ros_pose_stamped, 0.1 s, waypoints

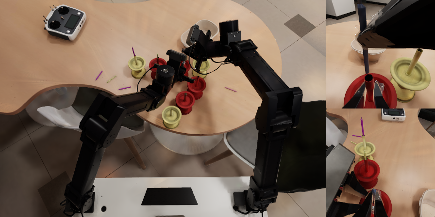R 522 -71 175, 31 82 -49, 94 -34 3, 3. L 523 -57 98, 84 -45 -30, -47 -88 0, 10. Camera -43 12 902, 41 1 -91, -1 -100 -1
right_pose: {position: {x: 0.5223, y: -0.0706, z: 0.1749}, orientation: {x: -0.703, y: -0.500, z: -0.421, w: 0.281}}
right_gripper: {position: 0.0032}
left_pose: {position: {x: 0.5234, y: -0.0575, z: 0.0984}, orientation: {x: 0.783, y: -0.195, z: 0.572, w: 0.145}}
left_gripper: {position: 0.0104}

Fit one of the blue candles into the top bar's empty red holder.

right_pose: {position: {x: 0.5224, y: -0.0723, z: 0.1681}, orientation: {x: -0.701, y: -0.503, z: -0.422, w: 0.278}}
right_gripper: {position: 0.0000}
left_pose: {position: {x: 0.5230, y: -0.0581, z: 0.0985}, orientation: {x: 0.785, y: -0.192, z: 0.572, w: 0.141}}
left_gripper: {position: 0.0000}
